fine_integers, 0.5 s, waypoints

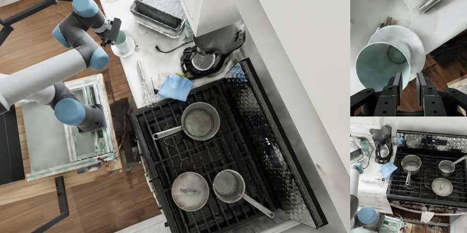R 255 318 185, 6 10 -99, -50 -86 -12, 18. Camera 427 -270 1092, 4 15 -99, 97 -25 0
25485,31780,18459,-29230,7826,-426,1802

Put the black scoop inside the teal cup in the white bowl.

32712,24353,13061,-29095,14689,-2337,1812
